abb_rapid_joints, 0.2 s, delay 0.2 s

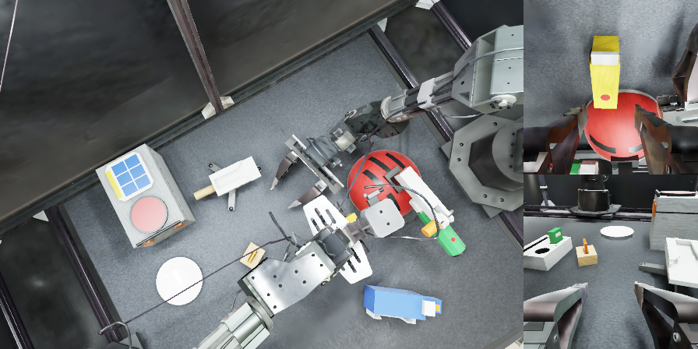R joints -43 34 35 -60 -68 20, 175 -22 40, -20 96 -18, 98 20 -1, 49. L joints 7 26 -3 -4 40 7, 61 -90 94, 0 -45 -90, 100 -1 0, 46. Camera 131 52 753, 15 -8 -99, -51 -86 0
T_ROB_R: MoveAbsJ [-42.6,34.2,34.8,-59.7,-68.4,19.9], vmax, fine, tool0;
T_ROB_R: g_MoveTo 49.1;
T_ROB_L: MoveAbsJ [7.5,26.0,-3.5,-4.4,40.2,7.5], vmax, fine, tool0;
T_ROB_L: g_MoveTo 45.8;

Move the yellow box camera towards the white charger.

T_ROB_R: MoveAbsJ [-42.8,36.7,34.4,-58.1,-70.5,17.3], vmax, fine, tool0;
T_ROB_R: g_MoveTo 50.0;
T_ROB_L: MoveAbsJ [7.2,26.9,-2.7,-5.1,39.2,8.3], vmax, fine, tool0;
T_ROB_L: g_MoveTo 45.9;
